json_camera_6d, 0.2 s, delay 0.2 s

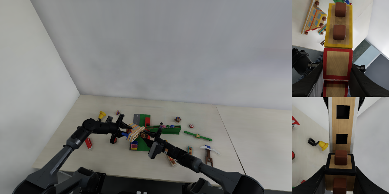R -6 219 670, -82 -36 45, 35 -93 -10, 31. L -95 187 649, 83 28 48, 37 -92 -9, 31. Camera 906, 3 -69 -72
{"right": {"position": [-0.006, 0.219, 0.670], "rotation": [-0.459, -0.074, -0.885, 0.350, -0.931, -0.103], "gripper": 0.031}, "left": {"position": [-0.095, 0.187, 0.649], "rotation": [-0.418, -0.253, 0.872, 0.370, -0.925, -0.091], "gripper": 0.031}}

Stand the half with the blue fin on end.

{"right": {"position": [-0.009, 0.217, 0.671], "rotation": [-0.460, -0.072, -0.885, 0.348, -0.932, -0.105], "gripper": 0.000}, "left": {"position": [-0.095, 0.188, 0.649], "rotation": [-0.418, -0.252, 0.872, 0.370, -0.925, -0.090], "gripper": 0.000}}
